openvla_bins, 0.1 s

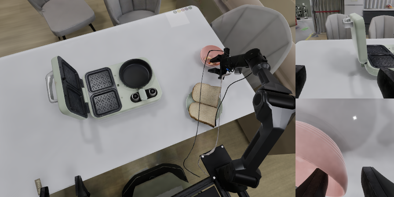R 337 -171 865, -44 -4 89, -21 98 -6, 36. L -270 273 518, -31 -86 40, 95 -26 18, 83. Camera 784, 2 -37 -93

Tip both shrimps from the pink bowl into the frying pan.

128 128 128 128 128 128 96 128 128 128 128 128 128 255
